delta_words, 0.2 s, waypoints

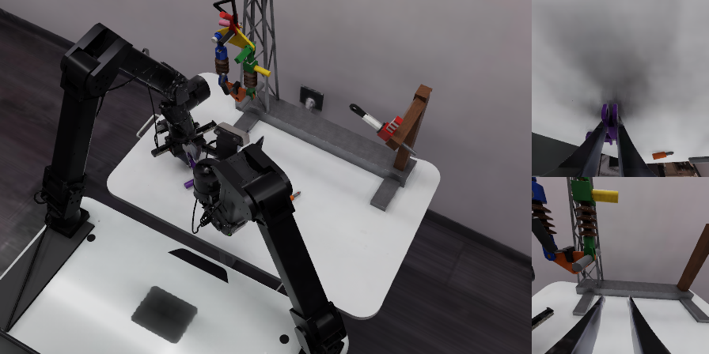R -23 1063 849, 53 0 85, 85 -8 -52, 31. L -178 1219 897, 15 97 -21, 84 -1 55, 15. Camera 1233, 0 82 57, 100 0 0

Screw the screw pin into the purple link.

R right 0 tipaway 5 tipleft 8 open 1 L left 2 up 11 away 1 close 15
